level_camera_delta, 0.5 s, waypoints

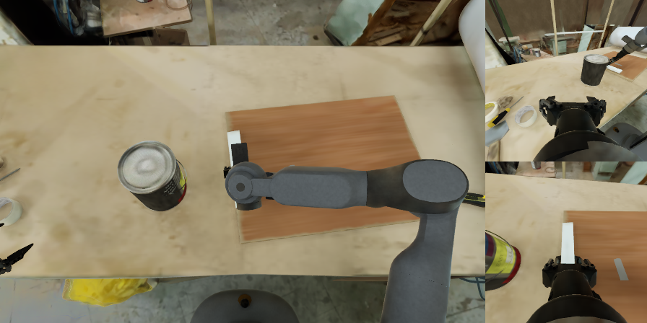R -8 866 370, -6 87 49, 99 0 12, 43. L -557 742 138, 40 57 71, 87 0 -49, 102. Camera 912, 1 91 42, 100 -1 0

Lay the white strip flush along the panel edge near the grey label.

R501512501500500500457
